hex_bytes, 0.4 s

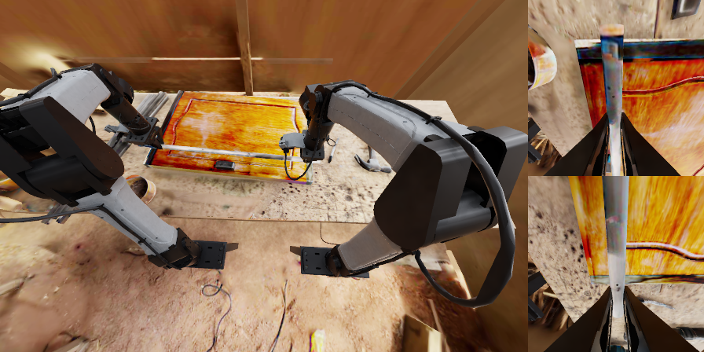R 149 467 270, 2 100 -2, 11 2 99, 18. L -397 471 332, 0 100 -1, 11 1 99, 18. Camera 568, 0 92 40, 100 0 0

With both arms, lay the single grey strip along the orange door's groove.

80C7DE9107F6804804FFF8107F190A800800800FFF
